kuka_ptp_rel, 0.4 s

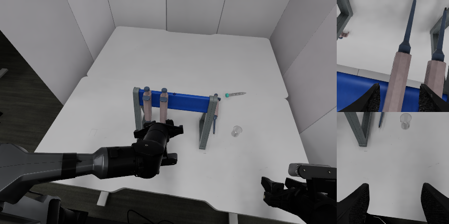R joints -3 31 -39 6 62 -7, 164 -282 261, 63 13 -77, 12 -99 -7, 56. L joints -66 93 -66 63 58 69, 308 42 229, 78 3 -62, -16 97 -16, 40. Camera 24 -25 710, 57 9 -82, 15 -99 0

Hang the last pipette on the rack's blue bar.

R: PTP_REL {A1 2.92, A2 27.52, A3 -16.89, A4 -3.72, A5 -1.38, A6 7.97}
R: GRIP(54.6)
L: PTP_REL {A1 6.55, A2 -1.79, A3 -7.07, A4 -29.66, A5 -1.55, A6 -0.27}
L: GRIP(54.8)
